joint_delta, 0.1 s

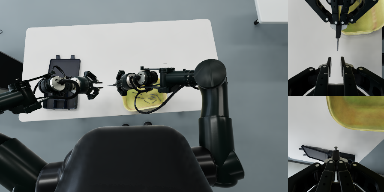R joints 82 -6 -15 80 68 -18 -10, 337 84 124, 12 60 -79, -99 -2 -16, 2. L joints -91 44 26 -104 -62 23 17, 334 158 154, 17 -42 -89, -99 -7 -15, 22. Camera 135 -49 935, 16 -1 -99, -8 -100 0

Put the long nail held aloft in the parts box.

R502507502493499503498498 L494486498499507504500501
